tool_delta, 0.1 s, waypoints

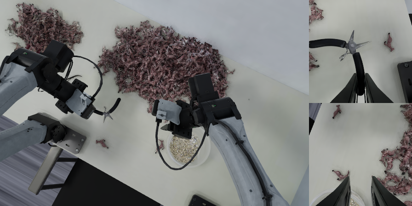R 38 654 32, -59 80 -10, 15 23 96, 31. L -205 665 83, 48 80 -37, -55 -5 -83, 13. Camera 753, 0 99 15, 100 0 0

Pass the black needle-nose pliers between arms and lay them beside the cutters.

R494515484481499524501 L471499498503498493487
